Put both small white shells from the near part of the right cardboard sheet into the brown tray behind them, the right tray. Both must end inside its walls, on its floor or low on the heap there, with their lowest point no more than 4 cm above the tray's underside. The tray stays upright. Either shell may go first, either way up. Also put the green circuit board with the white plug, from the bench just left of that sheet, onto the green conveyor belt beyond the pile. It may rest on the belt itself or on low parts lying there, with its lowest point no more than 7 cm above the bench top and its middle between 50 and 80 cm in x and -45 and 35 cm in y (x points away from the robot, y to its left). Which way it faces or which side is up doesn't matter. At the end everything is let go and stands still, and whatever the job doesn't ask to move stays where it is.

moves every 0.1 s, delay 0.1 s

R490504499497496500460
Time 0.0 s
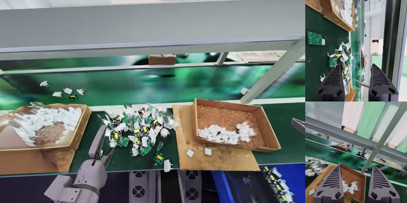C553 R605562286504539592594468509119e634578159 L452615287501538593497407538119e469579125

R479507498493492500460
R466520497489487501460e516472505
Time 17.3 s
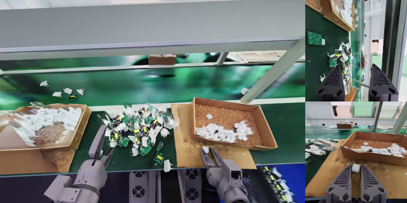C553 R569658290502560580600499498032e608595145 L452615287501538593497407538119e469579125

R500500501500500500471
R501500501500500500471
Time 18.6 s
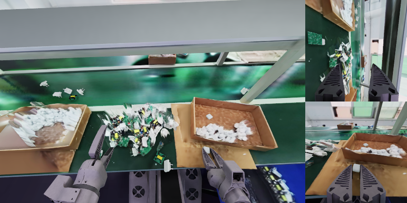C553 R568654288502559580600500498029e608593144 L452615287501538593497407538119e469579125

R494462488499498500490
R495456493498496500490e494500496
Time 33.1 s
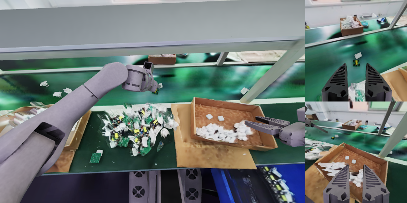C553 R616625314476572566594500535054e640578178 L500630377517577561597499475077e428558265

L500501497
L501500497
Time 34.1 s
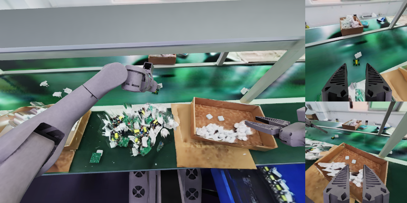C553 R616625314476572566594500535054e640578178 L500631377517577561597499475077e428558265

hold
hold
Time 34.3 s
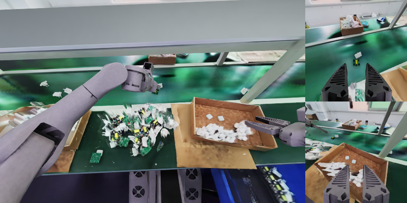C553 R616625314476572566594500535054e640578178 L500631377517577561597499475077e428558265

hold
hold
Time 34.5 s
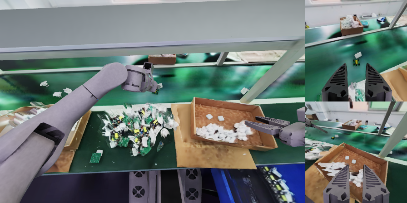C553 R616625314476572566594500535054e640578178 L500631377517577561597499475077e428558265

hold
hold
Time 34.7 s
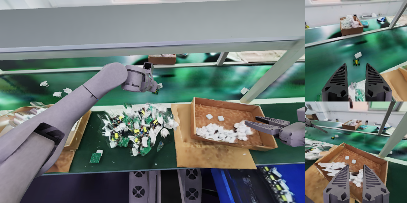C553 R616625314476572566594500535054e640578178 L500631377517577561597499475077e428558265

done
